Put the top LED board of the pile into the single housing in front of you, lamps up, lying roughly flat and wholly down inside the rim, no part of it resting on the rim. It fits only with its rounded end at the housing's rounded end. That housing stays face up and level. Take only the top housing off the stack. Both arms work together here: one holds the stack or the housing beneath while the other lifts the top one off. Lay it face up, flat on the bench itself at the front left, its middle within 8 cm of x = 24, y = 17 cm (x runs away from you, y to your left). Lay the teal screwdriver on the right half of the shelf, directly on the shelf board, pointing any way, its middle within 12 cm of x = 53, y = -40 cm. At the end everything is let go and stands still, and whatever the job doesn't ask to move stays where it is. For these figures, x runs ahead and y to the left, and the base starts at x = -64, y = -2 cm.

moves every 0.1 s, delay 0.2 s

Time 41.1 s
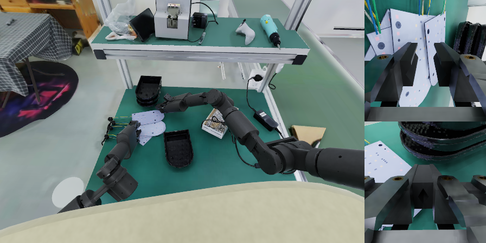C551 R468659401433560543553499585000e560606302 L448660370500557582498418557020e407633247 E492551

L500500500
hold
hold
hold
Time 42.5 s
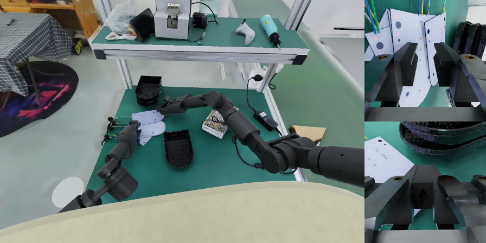C551 R468662401433560543553499585000e562606303 L448660370500557582498418557020e407633247 E492551

R500503500
R500503500
R500503500e506499504
R500503500e507499504
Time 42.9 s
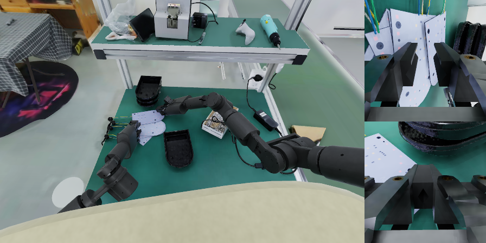C551 R468663401432560543553499585000e563606303 L448660370500557582498418557020e407633247 E492551

R501504500
R500503500
R500500500
R500500500
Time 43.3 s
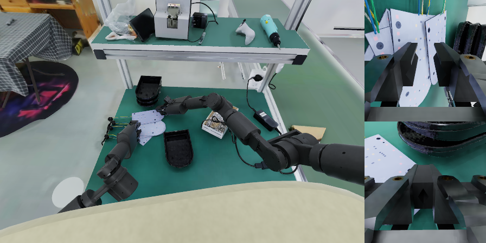C551 R467663402432559544554499584000e564606304 L448660370500557582498418557020e407633247 E492551

hold
hold
R500502497
R499503494
R498502490
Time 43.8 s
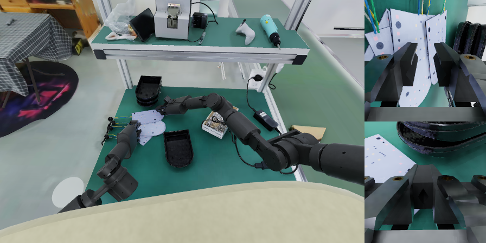C551 R467663402432559544553499584000e564606304 L448660370500557582498418557020e407633247 E492551

R498502488
R499503488
R499502490
R499502490e508506498
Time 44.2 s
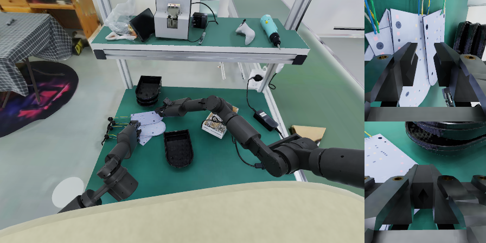C551 R466663398432559544554499584000e565609301 L448660370500557582498418557020e407633247 E492551

R499502491e509505498
R500503492
R499503492
R499503493
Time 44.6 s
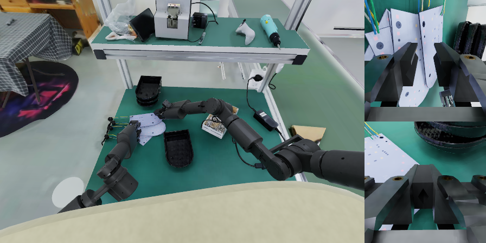C551 R466663395432559544554499584000e567612299 L448660370500557582498418557020e407633247 E492551

R499502493
R500502494
R500503494
R500503495e507502501
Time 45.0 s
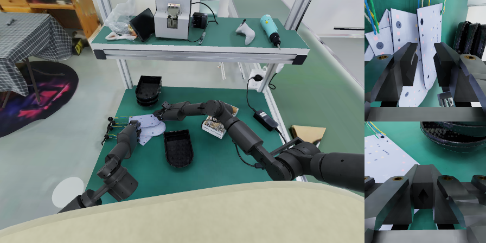C551 R465663393432559544554499584000e567613298 L448660370500557582498418557020e407633247 E492551

R500503495e507501502
R500503495
R500502495
R500503495
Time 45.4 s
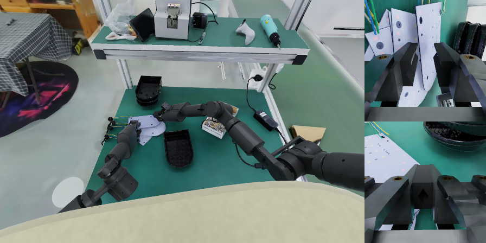C551 R465663391432558544554499584000e569614298 L448660370500557582498418557020e407633247 E492551

R500503495
R500503494
R500503494
R500503495
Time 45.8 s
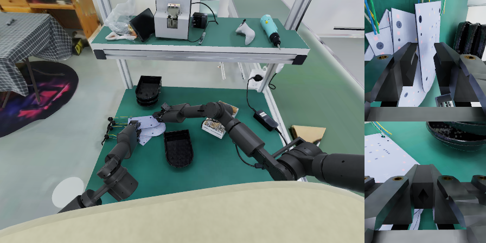C551 R465662390432558544554499584000e570614297 L448660370500557582498418557020e407633247 E492551

R500503495e506501502
R500503494e506501502
R500503496
R500504497
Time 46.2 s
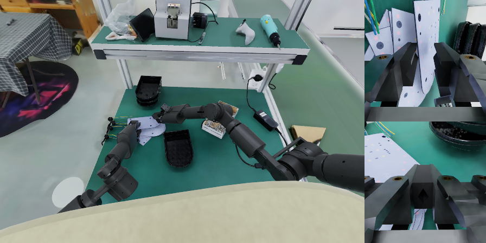C551 R465662389432558544554499584000e571615297 L448660370499557582498418557020e407633247 E492551

R501503498
R501503498
R500504497
R500504497
R500503498
R500503498
R501503498 L500501499500500500480
R501503497 L500501500500500500480
R501504497 L500501500500500500489
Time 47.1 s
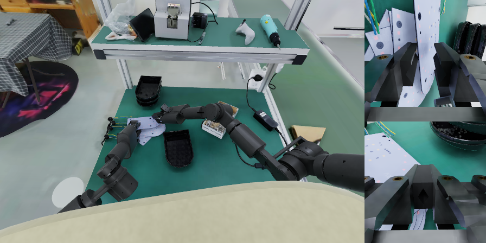C551 R465662389432558544554499584000e571615297 L448661370499557582498418557011e407633247 E492551

R501504498 L500500500500500500494
R500503498 L500500500500500500494
R500503497 L500500500500500500494
R501504498
R500504498
R500503497
R501503498
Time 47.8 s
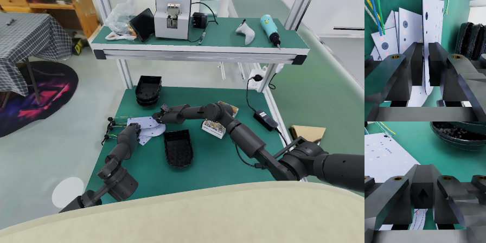C551 R465662389432558544554499584000e571615297 L448661370499557582498418557006e407633247 E492551

R501504498
R501503498
R501503497
R500504497
R501498497 L500497500
R503492497 L500495501
R503489497 L500494501
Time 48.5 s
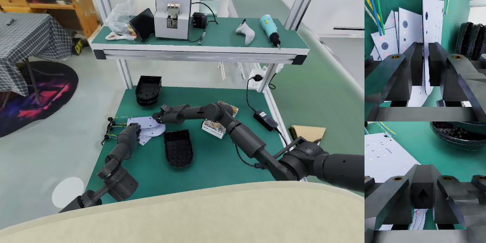C551 R465662388432559544554499584000e571615297 L448661370499557582498418557006e407633247 E492551

R502488498500499500500 L500494501
R510480496500496499540 L500486502
R518473493500494499540 L500477504
R523470491500493499540 L501473505500502500496
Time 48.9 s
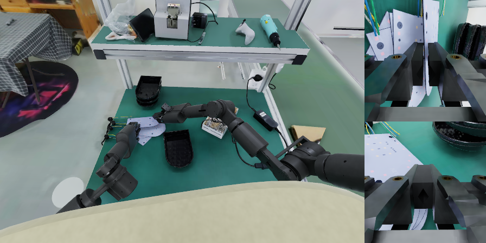C551 R467658385432561541550499586005e575615299 L448658370499558582498418558004e407633249 E492551

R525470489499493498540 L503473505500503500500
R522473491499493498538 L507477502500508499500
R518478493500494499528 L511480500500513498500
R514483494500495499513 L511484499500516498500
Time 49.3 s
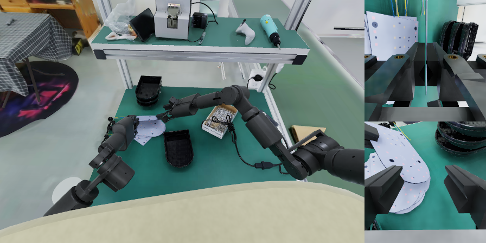C551 R477645381429562533542499591065e583614303 L450647371505558581502419558002e405631253 E492551

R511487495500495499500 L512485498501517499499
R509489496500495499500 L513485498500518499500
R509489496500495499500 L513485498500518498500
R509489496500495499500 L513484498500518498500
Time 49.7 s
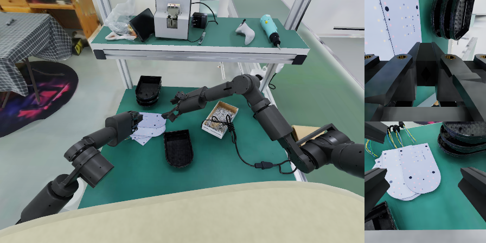C551 R482640379428564528535499594077e587612306 L455641370526558577515418556000e395629257 E492551

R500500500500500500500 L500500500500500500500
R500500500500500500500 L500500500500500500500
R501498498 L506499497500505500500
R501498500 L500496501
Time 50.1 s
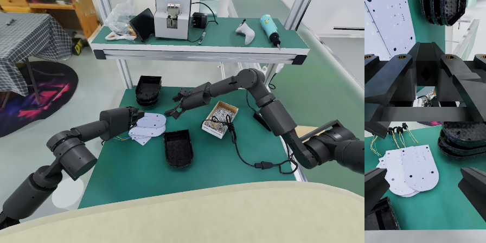C551 R483638378428564525532499595077e589610308 L458640369536558573521419554000e388626261 E492551

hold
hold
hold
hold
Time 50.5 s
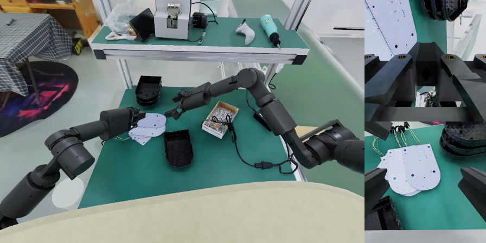C551 R484637378427564525532498595077e589610308 L458638370537557574521418553000e387625261 E492551

R498505503500501500460 L499504500500499500520
R496509506500503501460 L498508501500498501520
R495511507500504501460 L498509502500497501519
R495511507500503500460 L498509502500497501505
R496510507500503500471 L498509501
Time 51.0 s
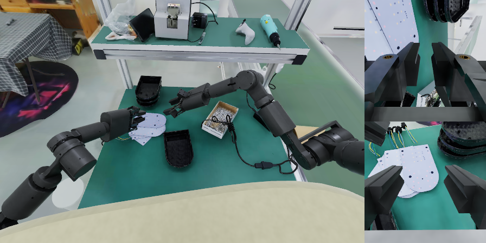C551 R482640381427563528535498594030e588611307 L457640371534557575520418554018e388626260 E492551

R496510507500503501485 L498508501500498500500
R495511506500503501500 L498509501500497500500
R494511507500503501500 L498509501501497501500
R494511507501504501500 L497509502501497501500
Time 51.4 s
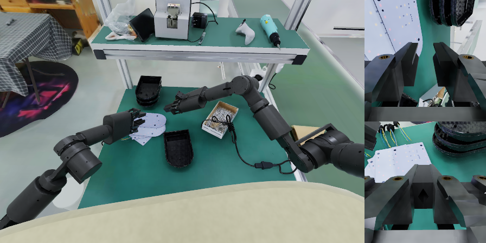C551 R481643383428563531538499592000e586612306 L456644371532557575519418554018e389628258 E492551

R496509506500503500500 L498509501500497500500
R496510506500503500500 L498508501500497500500
R495509507500503501500 L498508501500498501500
R495509506500503501500 L498508501500498501500
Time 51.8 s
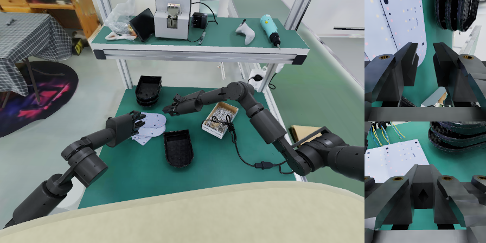C551 R479648387429562535543498590000e583613304 L456648372528557577517418554018e392629255 E492551

R496508505 L498507501500498500500e509504493
R497508504500502500500 L499506501500498500500e509504494
R497507504 L499506501500498500500
R497505503500502500500 L499504501
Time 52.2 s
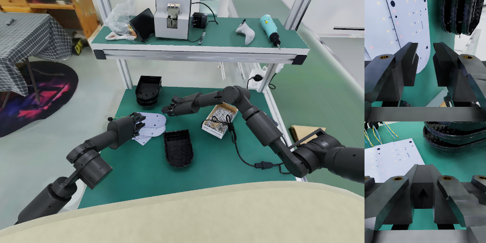C551 R477652389430561537546499589000e581614303 L455651372525557578516418555018e394631253 E492551

R498504503 L499504501500499501500
R497504503500501501500 L499504501
R497504503500502501500 L499503500500498500500
R498504503 L499503500
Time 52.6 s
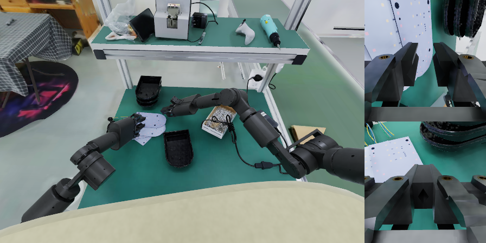C551 R476654390431561539548499588000e580614302 L454653372524557578516418555018e396631252 E492551

R499504502 L500503501
R499503502500501500500 L499503501501499501500
R498503502 L499502500
R498503502 L499503500
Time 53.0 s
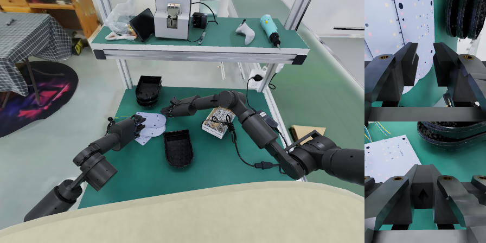C551 R475656391431561540550499587000e578614302 L454654373522557579515418555018e397632251 E492551

R499502502500501500500 L500502501
R499502502 L500502501500499500500
R498503502 L499502500
R498502502500501500500 L499502500
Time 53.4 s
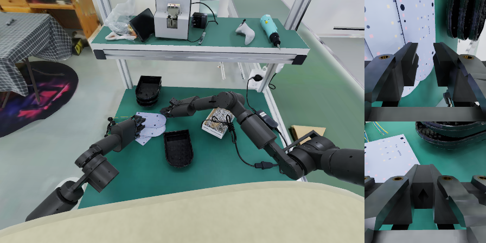C551 R475657392432561541551499586000e578614302 L454655373521557580514418555018e397632250 E492551

R499502502 L499502500
R499502501500501501500 L499502500500499500500
R499502501 L499502501
R499503502500501500500 L500502501
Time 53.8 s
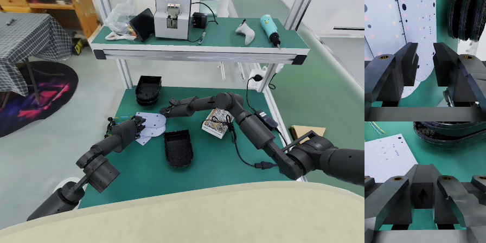C551 R474658393432561542552499586000e577614302 L454656373521557580514418555018e398632250 E492551

R499502502 L500502500500499500500
hold
hold
hold
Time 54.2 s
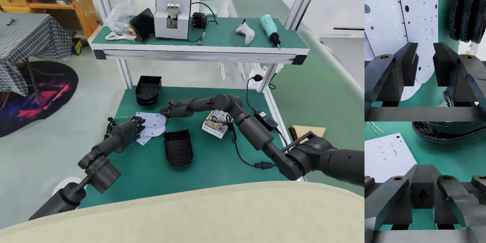C551 R474659393432560542552499585000e576614301 L454657373520557580513418555018e399632250 E492551

hold
L500501500
L500502500
L500503500
L500504500
L500502500
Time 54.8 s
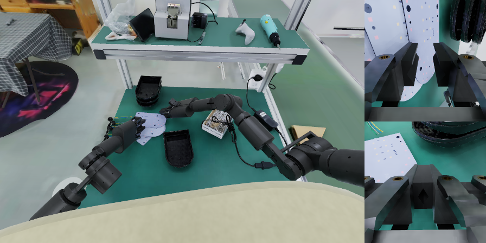C551 R474659393432560542552499585000e576614301 L454658373520557580513418555018e399632249 E492551

L500502500
L500503500
L499503500
L499503500
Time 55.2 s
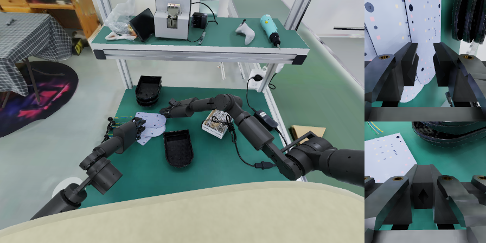C551 R474659393432560542552499585000e576614301 L454659373520557580513418555018e399633249 E492551

L500502500
L500503500
L500503500
L500503500
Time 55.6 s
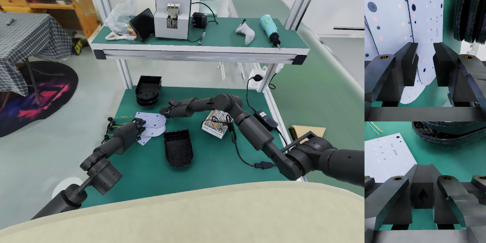C551 R474659393432560542552499585000e576614301 L454660373520557580513418555018e399633248 E492551

L500503500
L500503500
L500502500
L500504500
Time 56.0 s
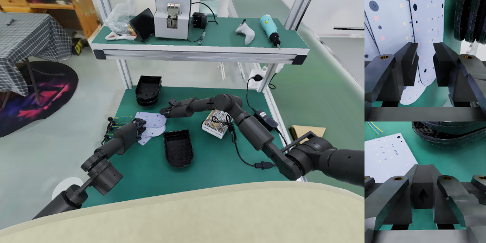C551 R474659393432560542552499585000e576614301 L454660373520556580513417554018e399633248 E492551

L500500500
L500500500
hold
hold
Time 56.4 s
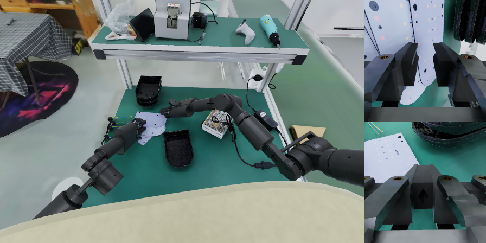C551 R474659393432560542552499585000e576614301 L454660374520556581513417554018e399633248 E492551

R500501500
R500503500
R500504499
R500503500
R500503500
R500503500
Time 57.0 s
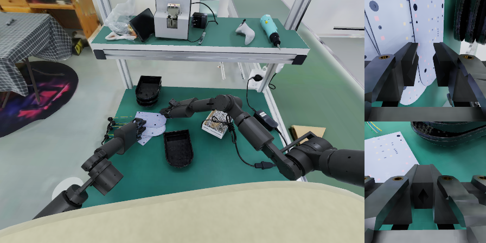C551 R474660393433561542553499585000e576614301 L454660374520556581513417554018e399633248 E492551

R500504500
R499504500
R500503500
R500503499
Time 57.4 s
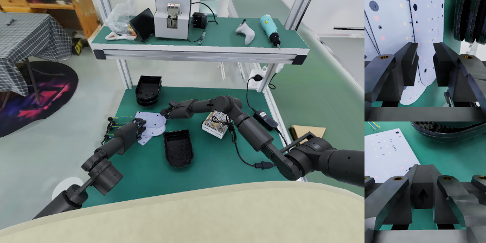C551 R474662393433561543553499585000e576614301 L454660374520556581513417554018e399633248 E492551

R500503500
R500504500
R500503500
R500503500
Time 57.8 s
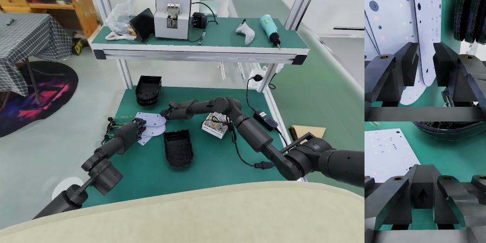C551 R474663393433560543553499585000e576614301 L454660374520556581513417554018e399633248 E492551

R500504500
R500504499
R500504499
R500500500
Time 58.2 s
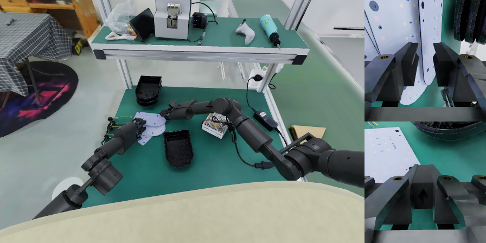C551 R473663394432560543553499585000e575614300 L454660374520556581513417554018e399633248 E492551

hold
hold
hold
R499502498
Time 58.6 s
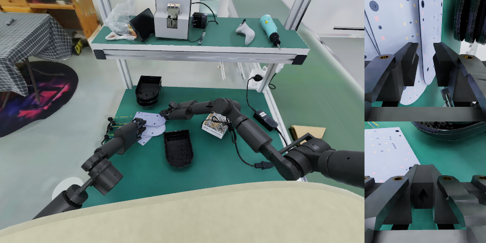C551 R473663394432560543553499585000e575614300 L454660374520556581513417554018e399633248 E492551

R499502497
R499501497
R499501497
R499501496
R499501496
R499502496
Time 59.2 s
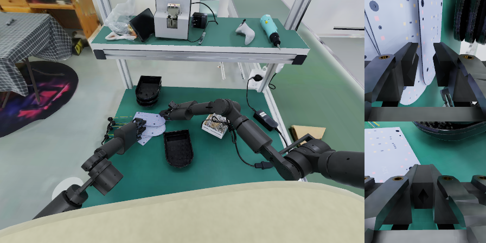C551 R473663393432559543553499585000e575615300 L454660374520556581513417554018e399633248 E492551

R499501496
R499501497
R499502496
R499502496
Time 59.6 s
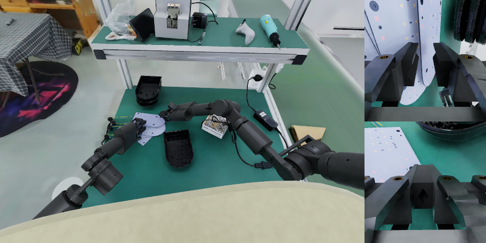C551 R473663392432559543553499585000e575615299 L454660374520556581513417554018e399633248 E492551

R499501496
R499501496
R499502495
R500502496
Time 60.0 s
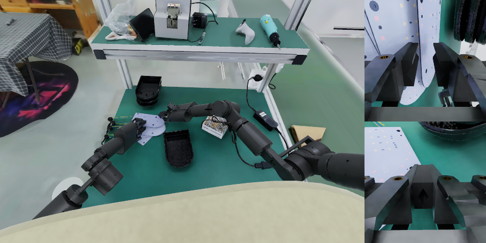C551 R472663391432559543553499585000e575616298 L454660374520556581513417554018e399633248 E492551

R500502497
R500502498
hold
hold
